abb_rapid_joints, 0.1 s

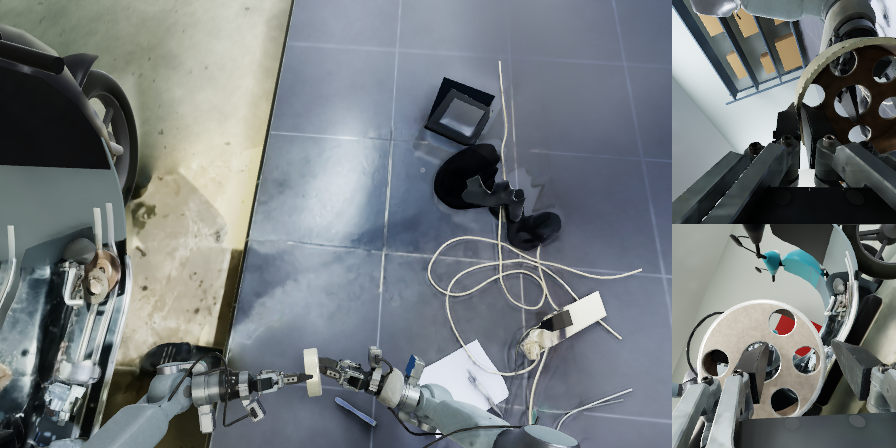R joints -40 58 -52 58 102 9 -70, 349 30 412, 28 93 23, 50 6 -87, 56. L joints 59 -39 15 -87 99 -28 -57, 305 43 481, 10 -100 -1, 33 4 -94, 5. Camera 79 -36 1670, 45 1 -89, -1 -100 -2
T_ROB_R: MoveAbsJ [-40.5,58.3,-51.8,57.8,102.3,8.5,-70.5], vmax, fine, tool0;
T_ROB_R: g_MoveTo 55.5;
T_ROB_L: MoveAbsJ [58.7,-38.6,15.0,-86.8,98.6,-27.9,-56.5], vmax, fine, tool0;
T_ROB_L: g_MoveTo 5.1;

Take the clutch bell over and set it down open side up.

T_ROB_R: MoveAbsJ [-40.4,57.6,-51.8,57.5,102.4,8.1,-71.4], vmax, fine, tool0;
T_ROB_R: g_MoveTo 55.6;
T_ROB_L: MoveAbsJ [58.6,-38.7,15.0,-86.8,98.6,-27.8,-56.6], vmax, fine, tool0;
T_ROB_L: g_MoveTo 0.0;
